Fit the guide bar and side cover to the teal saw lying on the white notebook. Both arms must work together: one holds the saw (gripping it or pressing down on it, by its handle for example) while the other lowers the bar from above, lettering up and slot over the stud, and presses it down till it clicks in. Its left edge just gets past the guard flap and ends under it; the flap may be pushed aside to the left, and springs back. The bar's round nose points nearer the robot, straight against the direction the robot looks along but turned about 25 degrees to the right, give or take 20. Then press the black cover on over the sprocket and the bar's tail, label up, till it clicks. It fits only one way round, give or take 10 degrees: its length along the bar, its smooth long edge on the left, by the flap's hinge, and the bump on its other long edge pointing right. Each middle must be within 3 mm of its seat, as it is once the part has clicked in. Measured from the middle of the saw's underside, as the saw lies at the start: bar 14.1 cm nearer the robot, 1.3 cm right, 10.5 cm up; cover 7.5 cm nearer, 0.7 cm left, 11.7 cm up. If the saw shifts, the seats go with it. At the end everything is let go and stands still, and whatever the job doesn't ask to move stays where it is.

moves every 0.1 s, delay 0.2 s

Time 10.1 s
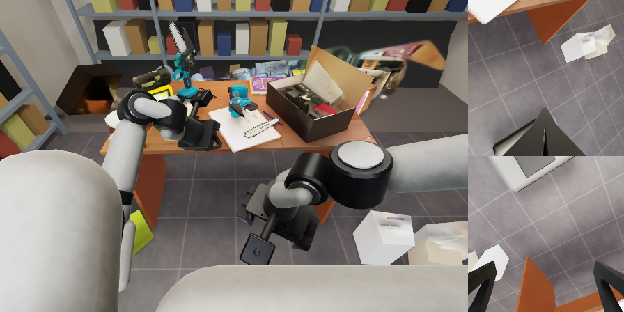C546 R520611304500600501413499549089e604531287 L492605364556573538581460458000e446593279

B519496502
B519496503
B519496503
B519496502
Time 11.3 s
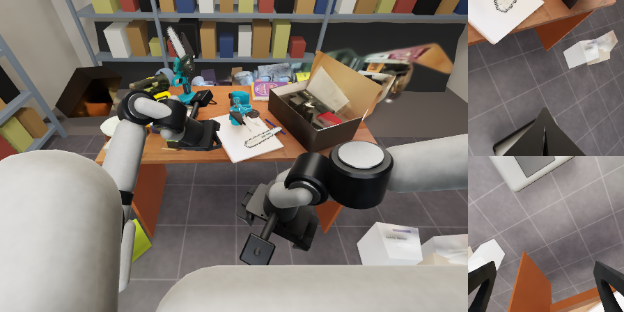C546 R520611305500600501412499548089e604530288 L491604364556573539582460459000e446592279

B520496502
B519496502
B519496502
B519496502
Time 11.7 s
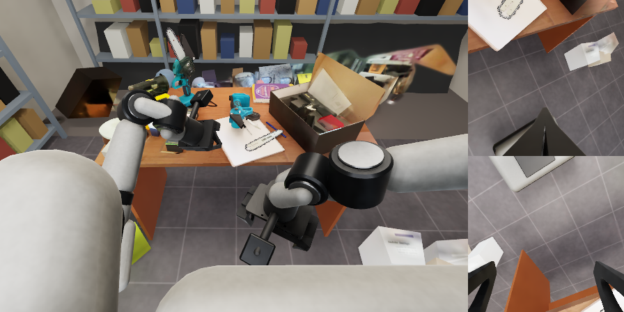C546 R519613304500600501413499549089e603532287 L491607364556573538581460458000e445594279

B519496502
B519496502
B519497503
B519497503
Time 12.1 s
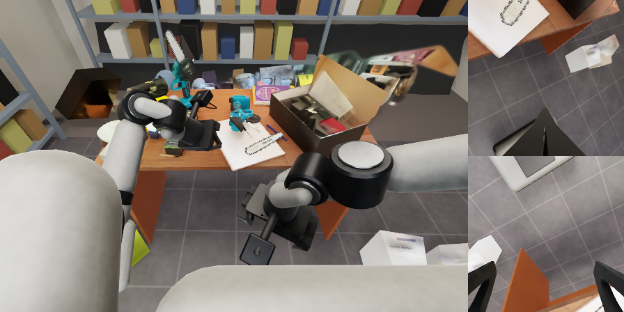C546 R518611299500600501413499549089e602531280 L490605358556573538581460457000e444593273

B519497502
B519496502
B519496502
B519496502
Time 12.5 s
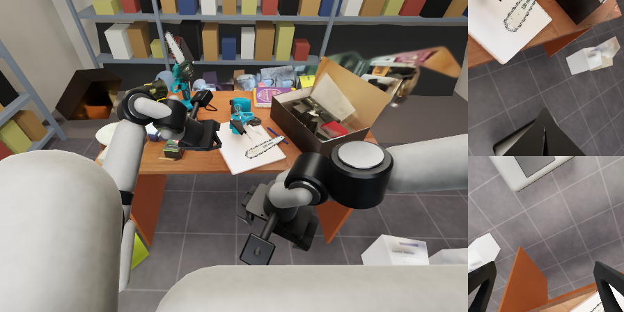C546 R519610304500600501413499549089e603529287 L491603363556573539581460458000e445591278

B520496502
B520496502
B520496502
B519496503
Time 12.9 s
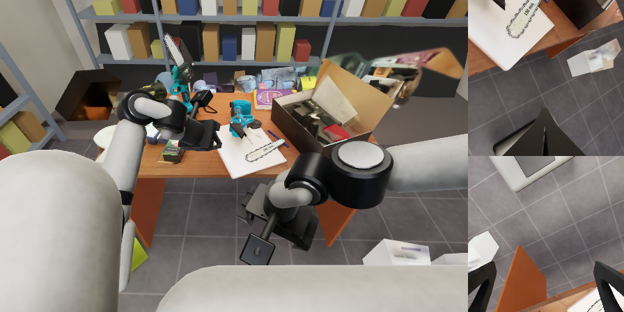C546 R521611304500600501413499549089e604531286 L493605364556573538581460457000e446593279

B519496503
B519496502
B519496502
B519496502
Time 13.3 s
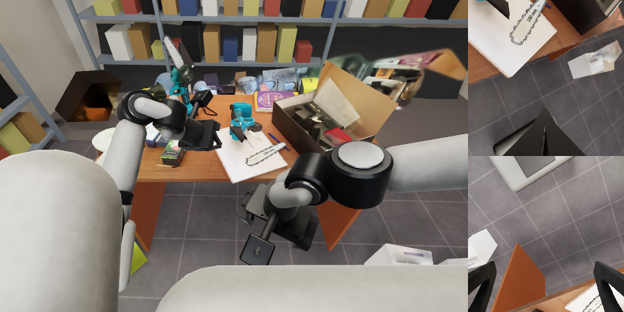C546 R522612301500600501413499549089e606531284 L493606361556573539581460458000e447593275

B519496502
B519497502
B519497502
B519497503
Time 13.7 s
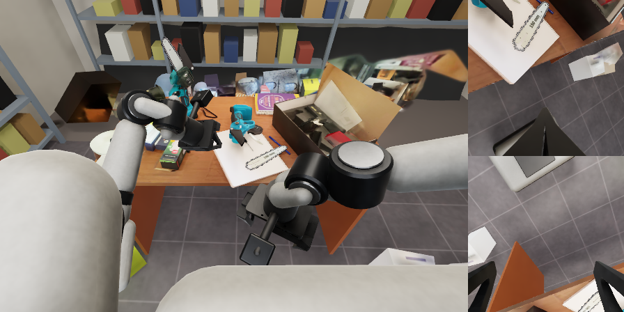C546 R521608304500600501413499549089e605527286 L493602363556573538581460458000e446589278

B519496503
B519496502
B519496502
B520496502
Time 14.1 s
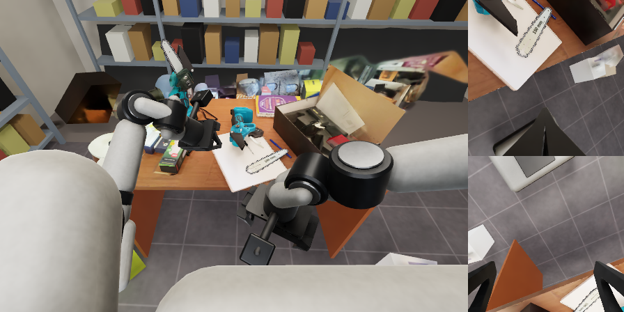C546 R519612303500600501413499549089e603532286 L491606363556573538581460458000e445594278

B520496502
B520496502
B519496502
B519496503
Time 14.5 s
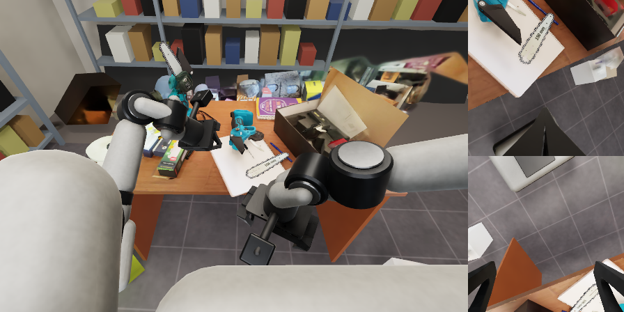C546 R521611305500600501413499550089e605530287 L494604365557573538581460457000e447592280

B519496503
B519496502
B519496502
B519496502
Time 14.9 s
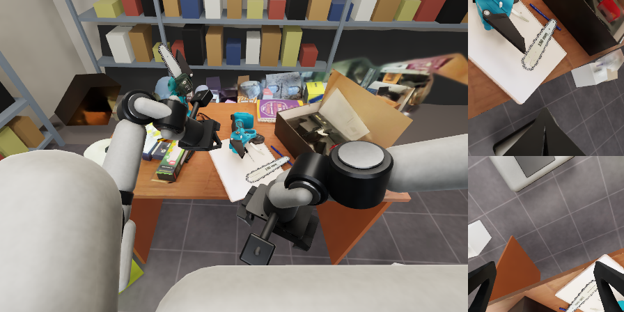C546 R521612305500600501413499549089e605532287 L492606364556573539581460458000e447594278

B519496502
B519496502
B519497502
B519497502
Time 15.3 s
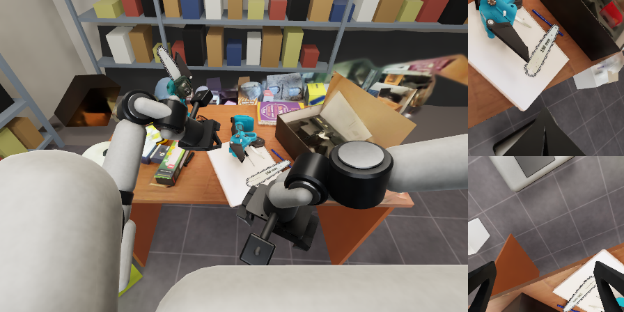C546 R518614306500600501413499549089e602533288 L490608365556573538581460458000e443595280

B519497503
B519496503
B519496502
B519496502
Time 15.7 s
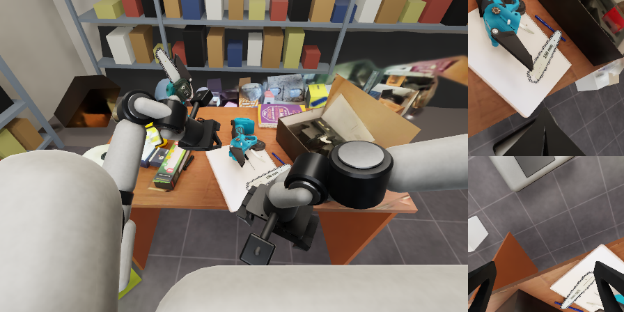C545 R521612305500600501413499549089e605531287 L493606364556573539581460458000e447593278

B519496502
B520496502
B520496502
B520496502
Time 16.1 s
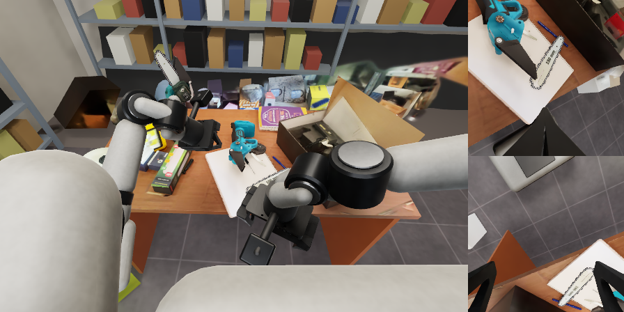C546 R518612303500600501413499549089e602532286 L490606363556573538581460458000e444594278

B519496502
B519496502
B519496503
B519496503
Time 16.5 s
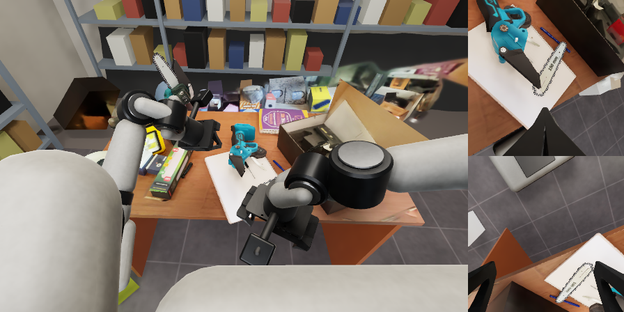C545 R521607305500600501412499548089e605527288 L493601364556573539582460458000e447589278

B519496502
B519496502
B519496502
B519496502
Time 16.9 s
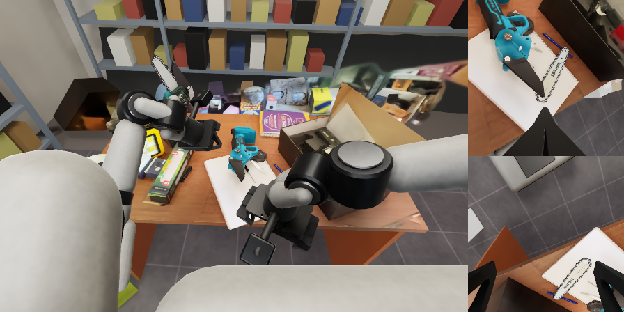C546 R521612299500600501413499549089e605532281 L494606359556573538581460458000e447594273

B519497503
B519497503
B519497502
B519496502
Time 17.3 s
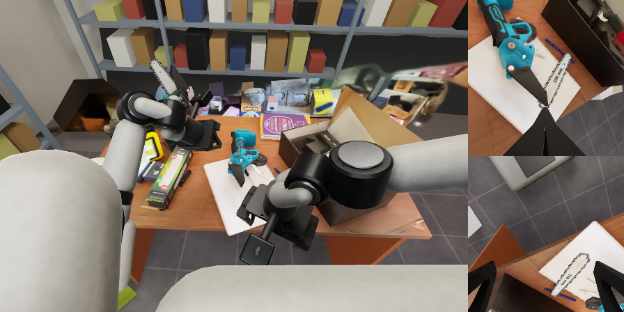C546 R520609307500600501413499549089e604528289 L492602367556573538581460458000e445590282

B519496502
B519496502
B519496502
B519496502
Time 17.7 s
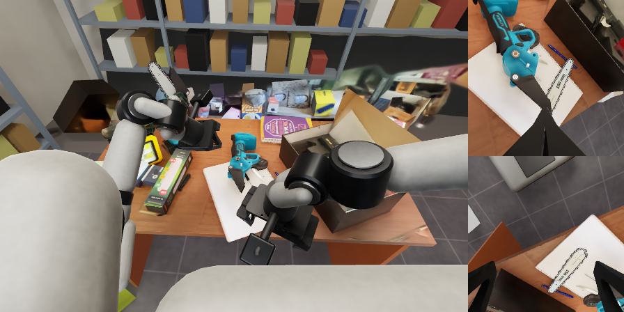C546 R518612303500600501413499549089e602532285 L490606362556573538581460458000e444594276

B519496502
B519496503
B519496503
B519496502
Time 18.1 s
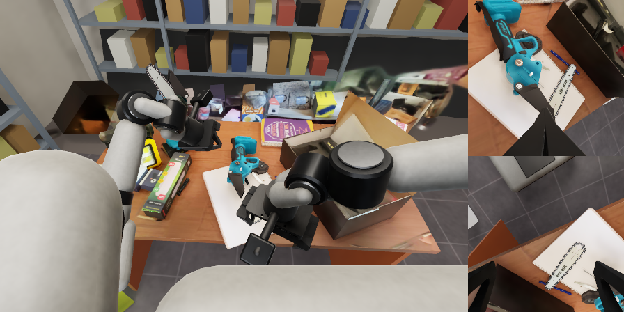C546 R517610302500600501413499549089e601529284 L490603362556573538581460458000e443591276

B519496502
B520496502
B520496502
B520496502
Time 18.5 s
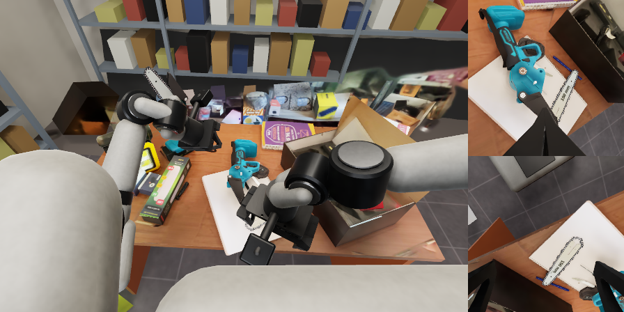C545 R519610307500600501413499549089e603529289 L491603366556573538581460457000e444591281

B519496502
B519496502
B519497503
B519497503
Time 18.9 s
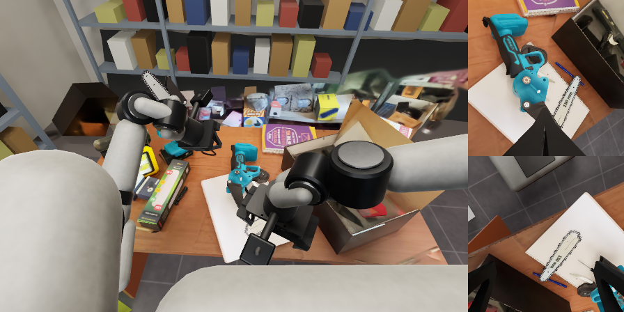C546 R519615302500600501413499548089e603534285 L491609362556573539582460458000e445596276

B519497502
B519496502
B519496502
B519496502
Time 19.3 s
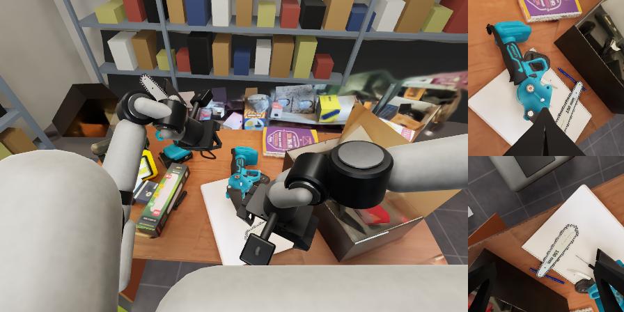C545 R522614301500600501413499549089e606533283 L494608361556573538581460457000e448595276

B519496502
B519496502
B519496502
B519496503
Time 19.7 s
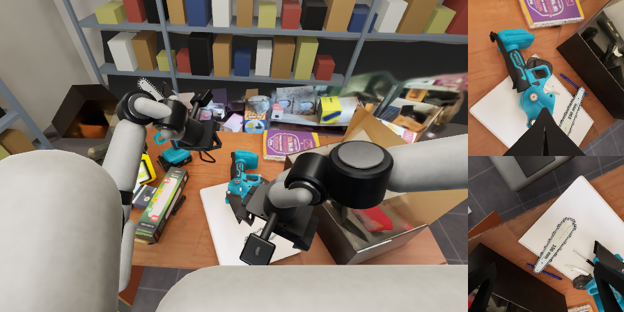C546 R521611301500600501413499549089e605531284 L493605361556573539582460458000e447593275

B519496503
B519496502
B519496502
B519496502
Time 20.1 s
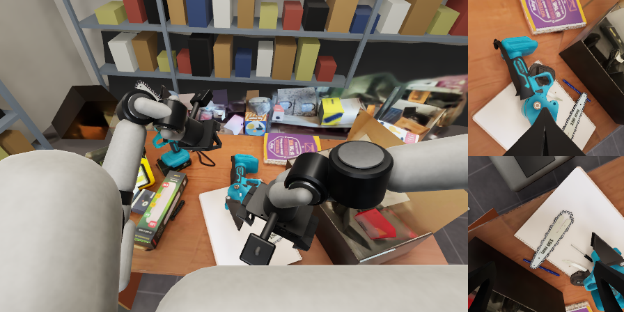C546 R518611303500600501413499549089e602530285 L490605362556573539582460458000e444592276

B519496502
B519497502
B519497502
B519497503
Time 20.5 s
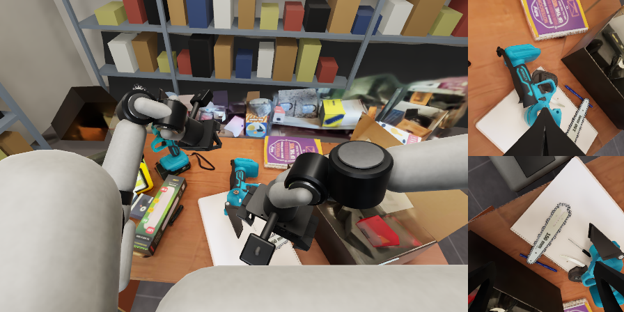C546 R521610308500600501413499550089e605530289 L493604367556573538581460457000e447592282

B519496503
B520496502
B520496502
B520496502
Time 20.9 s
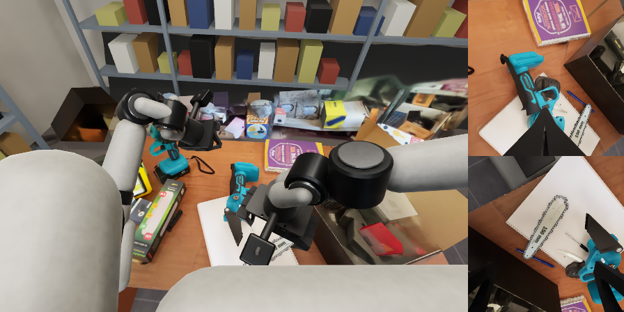C545 R520612304500600501413499549089e604531286 L492606363556573538581460458000e446593278

B519496502
B519496502
B519496502
B519496503
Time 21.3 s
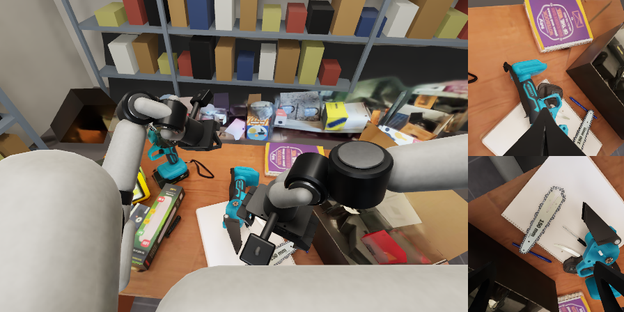C546 R521613305500600501412499548089e605533288 L492607364556573539582460459000e447595278

B519497503
B519497502
B519497502
B519496502
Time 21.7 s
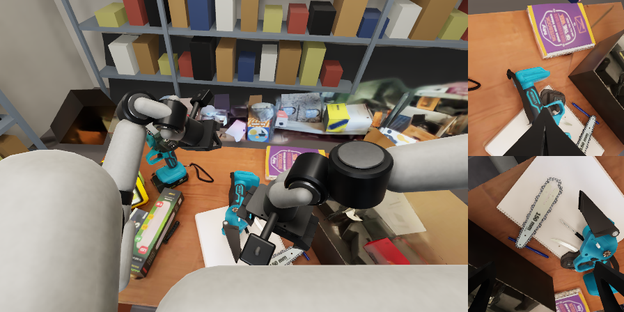C546 R520607304500600501413499550089e604526286 L493601364556573538581460457000e446588279

B519496502
B519497502
B519497502
B519497503
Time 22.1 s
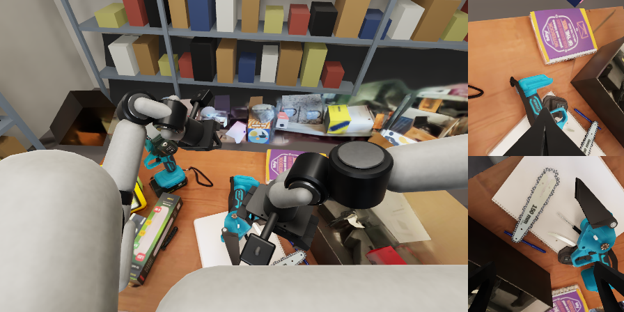C545 R521609306500600501413499549089e605528288 L494602366556573538581460458000e447590281

B519497502
B519497502
B519497502
B519497502
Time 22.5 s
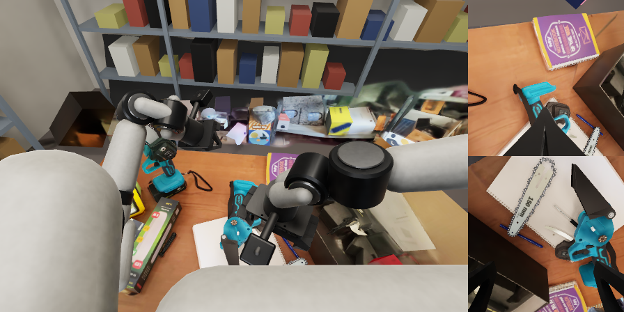C546 R518614305500600501413499549089e602533287 L490607364556573538581460458000e444595279

B515497502
B510498501
B505499501
hold
